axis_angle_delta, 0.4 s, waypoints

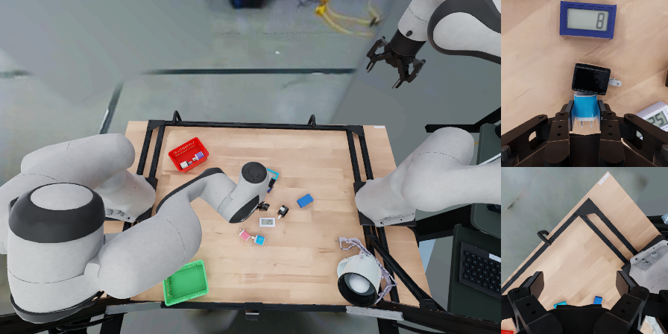R 296 -375 397, 0 0 -100, -70 -71 0, 85. L -12 12 29, 0 -1 -100, -49 -87 0, 27. Camera -258 30 930, 41 -1 -91, 2 -100 2

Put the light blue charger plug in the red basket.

right position: 0.0 0.0 0.0
left position: 1.9 2.8 7.9; rotation: 0.18 0.27 -0.95 3.4; gripper: 0.0
